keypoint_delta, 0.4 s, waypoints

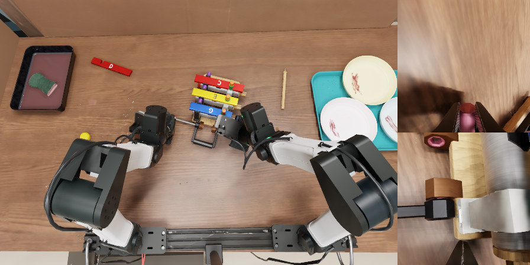R 84 778 277, -43 79 44, 34 -31 89, 0. L -121 778 321, 14 71 70, 19 -71 68, 13. Camera 795, -2 95 32, 100 3 0

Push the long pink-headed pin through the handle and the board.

R500499500501499502501498502 L497503505501490510495514486
